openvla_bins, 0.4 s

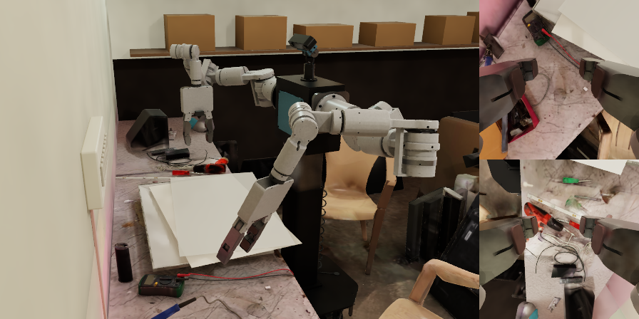R -208 -90 2257, 0 95 33, -93 12 -35, 101. L -16 280 1339, -42 80 43, 60 -11 79, 102. Base. Camera 876, 0 -94 -34

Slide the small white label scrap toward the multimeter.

128 128 128 128 128 128 255 179 169 134 90 206 108 255 128 128 128
